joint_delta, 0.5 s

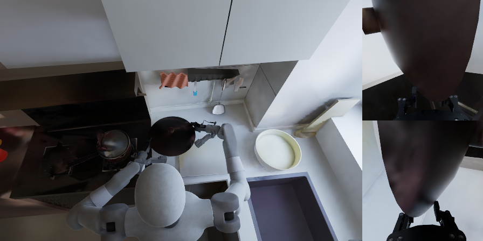R joints 31 29 -14 -73 -50 -53 42, 578 -160 71, 50 70 -51, 24 46 86, 36. L joints -24 48 52 -121 51 37 -39, 482 126 79, 83 -23 -50, -46 22 -86, 36. Camera -82 -50 1224, 53 -3 -85, -9 -100 -2

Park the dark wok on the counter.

R691405385761381405330494 L518503481505506552518494
